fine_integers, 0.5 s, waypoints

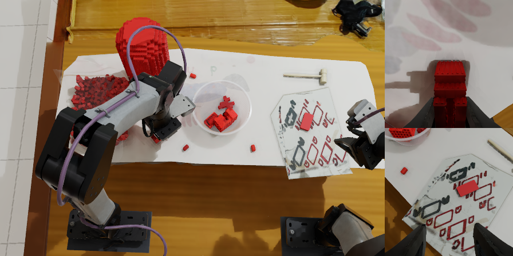R 210 -287 174, 44 46 -77, 72 -70 -1, 42. L 258 152 39, -1 0 -100, -74 -67 0, 24. Camera -47 50 933, 33 2 -94, 4 -100 -1
21017,-28749,17414,-25069,-10588,-9049,4156,25828,15218,3887,28724,-12710,-131,2357

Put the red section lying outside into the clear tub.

21003,-28753,17407,-25072,-10590,-9039,4156,28490,11724,12956,29117,-11864,-148,0
